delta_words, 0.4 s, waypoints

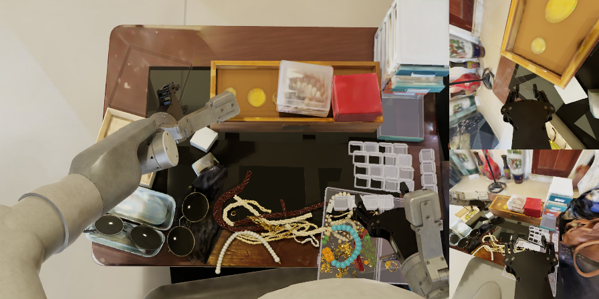R 257 1071 173, -22 54 81, 97 2 26, 69. L -91 1240 393, 13 78 61, 35 54 -77, 37. Camera 1272, 0 97 23, 100 0 0

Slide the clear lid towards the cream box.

R left 16 down 4 away 6 tipnear 1 tipleft 1 close 39 L right 1 up 6 tipnear 1 close 1
